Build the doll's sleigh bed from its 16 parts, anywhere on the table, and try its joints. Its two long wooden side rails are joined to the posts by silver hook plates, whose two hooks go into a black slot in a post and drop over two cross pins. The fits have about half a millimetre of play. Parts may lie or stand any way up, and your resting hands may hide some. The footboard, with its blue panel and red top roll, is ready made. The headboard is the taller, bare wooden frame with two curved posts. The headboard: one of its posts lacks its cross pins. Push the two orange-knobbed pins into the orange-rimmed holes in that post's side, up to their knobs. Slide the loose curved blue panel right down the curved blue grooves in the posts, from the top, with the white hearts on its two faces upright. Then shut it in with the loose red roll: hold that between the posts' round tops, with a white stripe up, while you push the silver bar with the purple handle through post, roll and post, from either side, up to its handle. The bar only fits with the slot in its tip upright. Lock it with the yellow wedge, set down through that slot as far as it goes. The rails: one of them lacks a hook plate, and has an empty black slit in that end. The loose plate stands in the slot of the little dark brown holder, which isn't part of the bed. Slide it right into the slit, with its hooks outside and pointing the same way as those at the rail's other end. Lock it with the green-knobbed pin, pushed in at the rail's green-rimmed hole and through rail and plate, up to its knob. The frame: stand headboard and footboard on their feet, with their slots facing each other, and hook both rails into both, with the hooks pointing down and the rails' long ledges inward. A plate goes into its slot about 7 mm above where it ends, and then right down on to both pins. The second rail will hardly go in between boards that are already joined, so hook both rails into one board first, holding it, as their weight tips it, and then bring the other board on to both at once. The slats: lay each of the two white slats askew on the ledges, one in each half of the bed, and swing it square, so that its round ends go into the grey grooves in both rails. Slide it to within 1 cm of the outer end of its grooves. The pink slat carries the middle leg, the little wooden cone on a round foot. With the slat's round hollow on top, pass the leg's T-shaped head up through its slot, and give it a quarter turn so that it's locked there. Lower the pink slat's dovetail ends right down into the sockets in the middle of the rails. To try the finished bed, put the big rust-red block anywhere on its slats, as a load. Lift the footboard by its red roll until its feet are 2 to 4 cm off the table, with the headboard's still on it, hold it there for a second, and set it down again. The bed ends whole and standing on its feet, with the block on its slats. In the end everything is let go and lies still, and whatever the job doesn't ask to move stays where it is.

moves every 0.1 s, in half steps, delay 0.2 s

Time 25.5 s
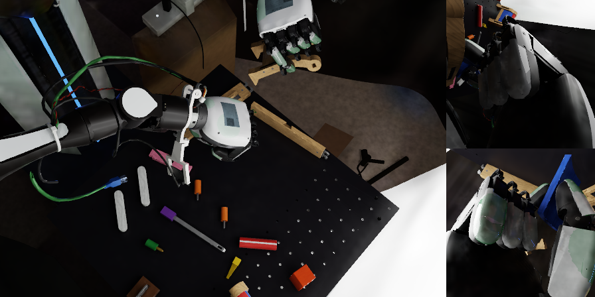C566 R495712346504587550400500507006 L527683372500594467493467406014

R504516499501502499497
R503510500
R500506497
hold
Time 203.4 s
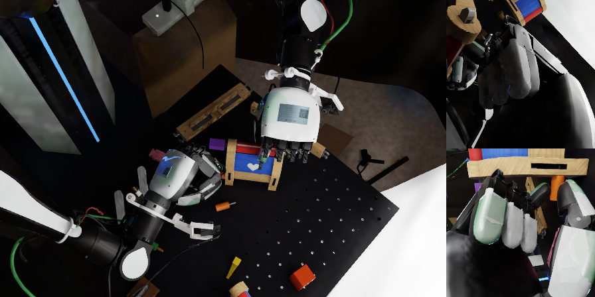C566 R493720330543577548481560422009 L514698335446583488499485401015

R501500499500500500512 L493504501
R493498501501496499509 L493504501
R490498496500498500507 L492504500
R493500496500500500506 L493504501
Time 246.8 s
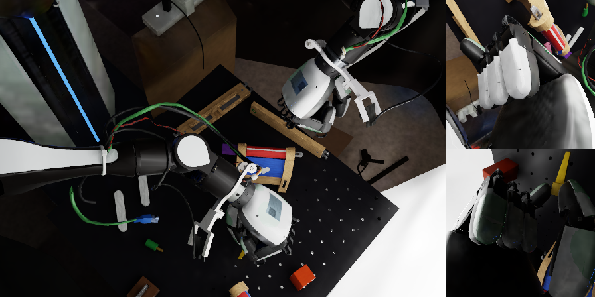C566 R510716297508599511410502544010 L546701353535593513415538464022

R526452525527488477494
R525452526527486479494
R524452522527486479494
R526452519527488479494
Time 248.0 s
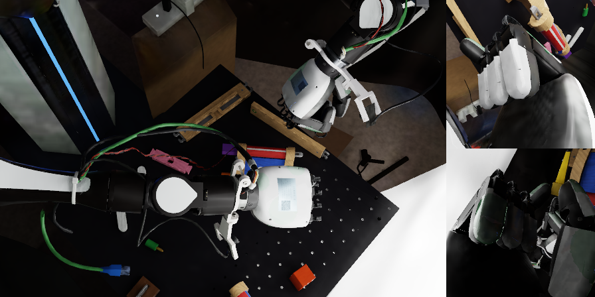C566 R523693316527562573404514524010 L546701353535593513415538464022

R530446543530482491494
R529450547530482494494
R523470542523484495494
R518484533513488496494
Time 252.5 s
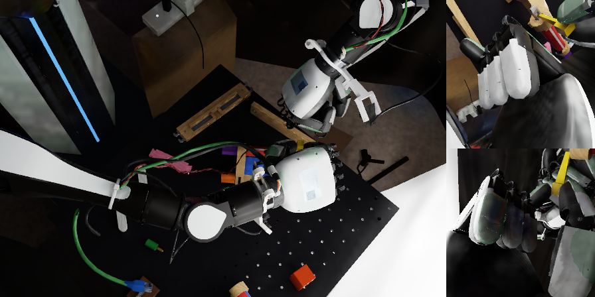C566 R530687331514527595402516510010 L546701353535593513415538464022

R500506503
R500504503
hold
hold
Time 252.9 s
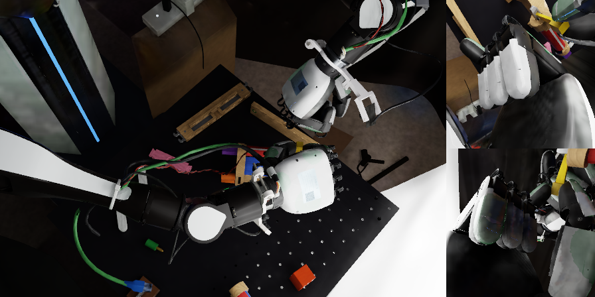C566 R530688331514527595402516510010 L546701353535593513415538464022

hold
R500504500
R500506500
R500508500
R499508501
R499506501
hold
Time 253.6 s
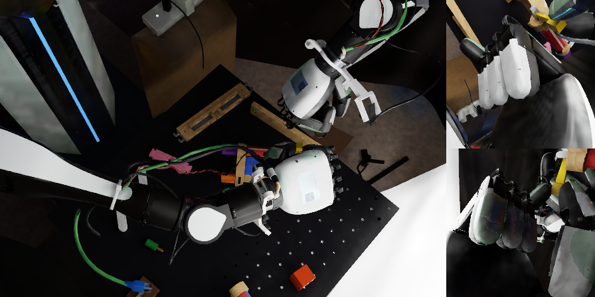C566 R530690331515527595402516511010 L546701353535593513415538464022

R501500501500498500514
R500500500500498500513
R501500501500500500509
R500500500500500500505
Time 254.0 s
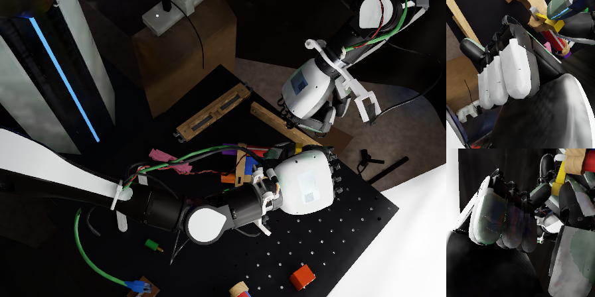C566 R530690331514527595402516510011 L546701353535593513415538464022

R500500500500500500505
R500500500500500500505
R500500500500500500505
hold
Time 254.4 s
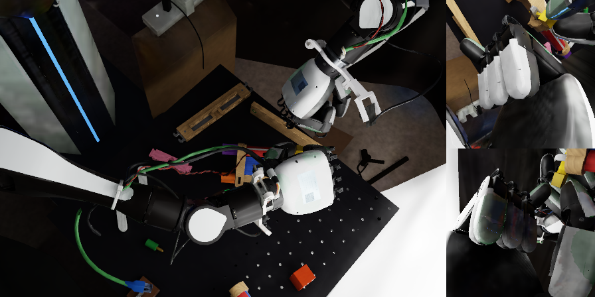C566 R530690331514526595402516510013 L546701353535593513415538464022

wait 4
R499484484
R499470467
R500466453497502497500
R498468446496504496500
R481484449487508501507 L493506504497496503496
R467496448480512502507 L486512508493490507500
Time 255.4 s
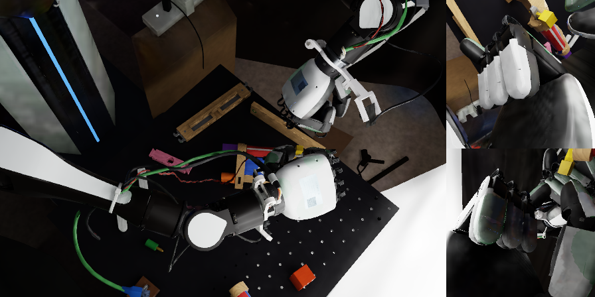C566 R530686327513527595402516509013 L546701353535593513415538464022

R450502445472516502506 L478518518488484511500
R438504441467518503505 L477522528488480514500
R432502440467520506505 L472524535488474514500
R432502440467522506505 L469526535490470515500
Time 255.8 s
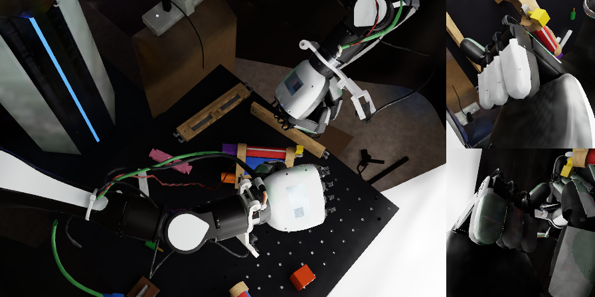C566 R524687319519542589402516513015 L542703353528596509415529456022

R436504442466522505505 L465524536490470515500
R436506448466520505505 L465524536493470515500
R437508452466520508505 L464524535495468515500
R442510456467520509505 L461522532495468515500
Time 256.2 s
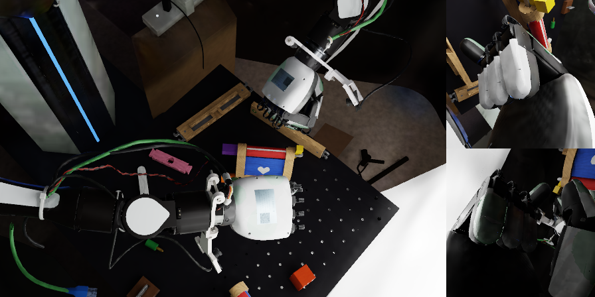C566 R514689309528562573404517522015 L534707355514599503422513438022

R442514459466518511500 L464524529498472513500
R441518462467518512500 L467528529500476511500
R443518466469518513500 L483536522503486506500
R446516466466516513500 L491544517504494502500
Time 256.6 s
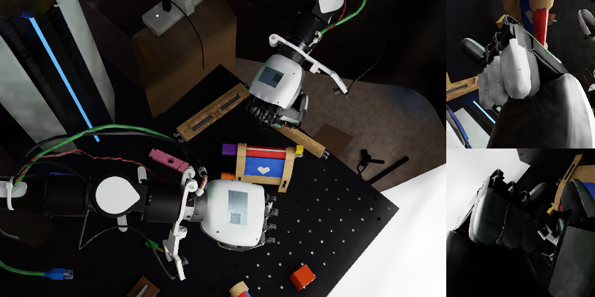C566 R503691301531579552406517529016 L526710358503600499435501424022

R448518469467516515500 L498530507
R450520473468516516500 L498516504
R452522476468514519500 L500504500
R455522482468512519500
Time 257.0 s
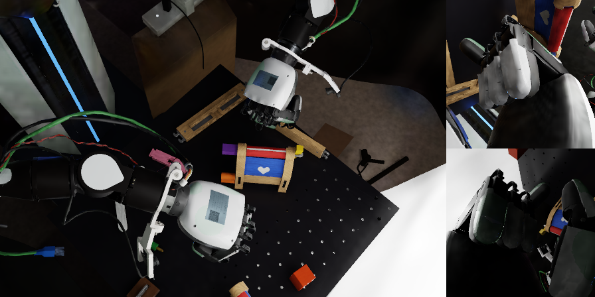C566 R494695294527592529408516535016 L525716361501600500439501421022

R458522485468512519500
R458524485470510521500
R461526488471510522500
R462526486471510522500
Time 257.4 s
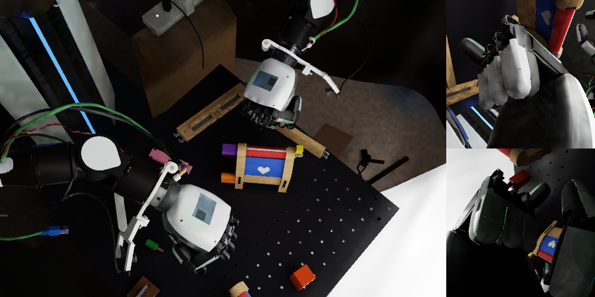C566 R485698288517599505410513541016 L525716361501600500439501421022

R464526485470512523500
R465528486471512525500
R468528489471512525500
R469528491471512525500
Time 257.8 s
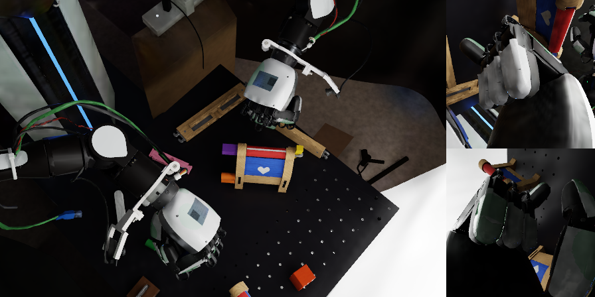C566 R477703284500599483412508546016 L525716361501600500439501421022

R470528492474512525500
R472530494474512525500
R475530494474514525500
R475530494474514525500
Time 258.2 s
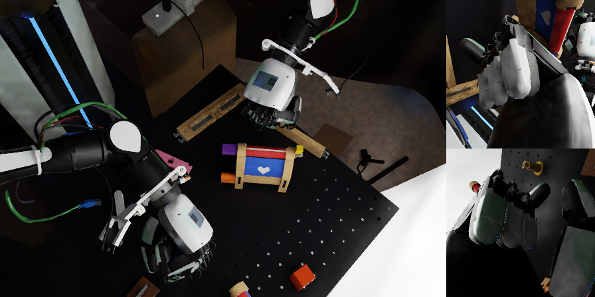C566 R470707280482592465415503553016 L525716361501600500439501421022

R479530498478512521500
R484528501483510517500
R489524503487506512500
R493520501493502507500
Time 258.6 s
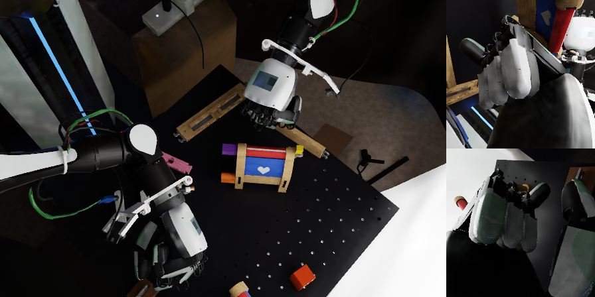C566 R465712278465581453420500560016 L525716361501600500439501421022

R496518498
R496516496
R496516496
R496516496
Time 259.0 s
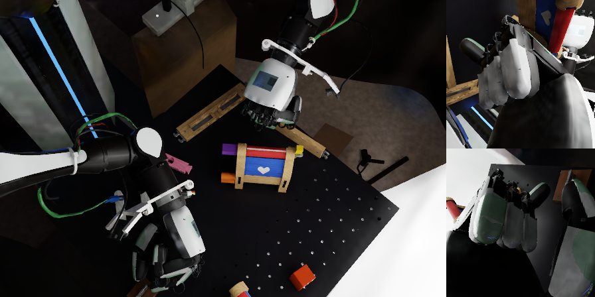C566 R463715277461577450421499561016 L525716361501600500439501421022

R497512497
R499506499
hold
hold
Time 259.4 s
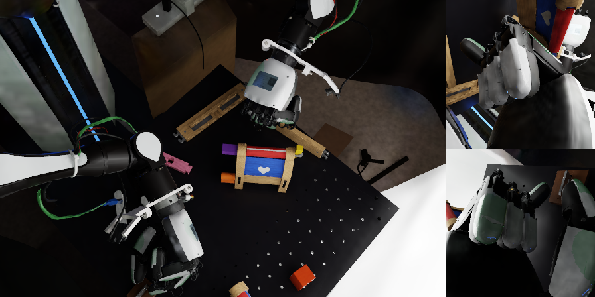C566 R462717277460577450421499562016 L525716361501600500439501421022

hold
R497510494 L499510501
R495516491 L500518500
R492518491500502500500 L499522501
R494512494 L496516501
R497508494 L496514501500500503500
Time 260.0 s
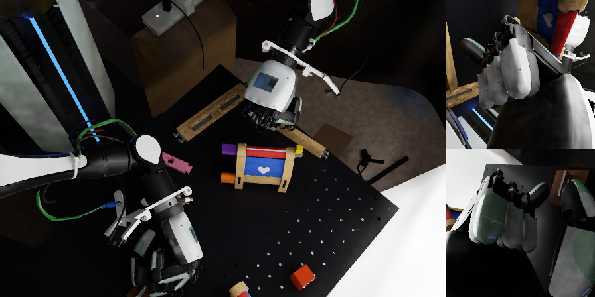C566 R462719276461577450421500562016 L525718361502600500439501421022

R499508496 L499516501
R496510496 L500520503
R497510497 L497520503
R499506499499500501482 L496512501501500501479
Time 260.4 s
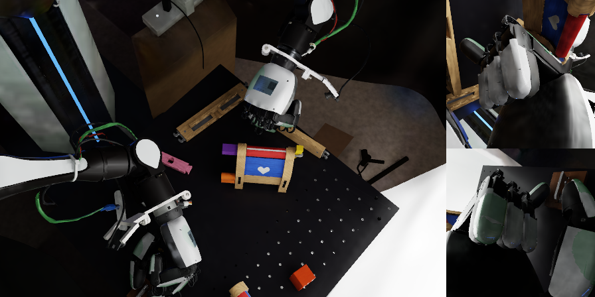C566 R461721275461577450422500562016 L525720361501600499439500420022

R497504500500500500482 L496506501501500501479
R499502501500500500490 L497502500500500500489
L497502500500500500494
L499502501500502500494
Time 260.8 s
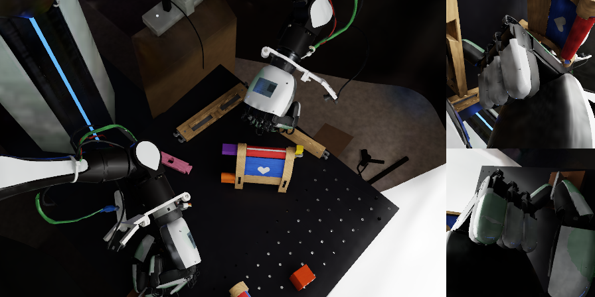C566 R461722274461577450422500562001 L525722361501600500439500420011

L500502500500502500494
L499502501
L497500500
hold
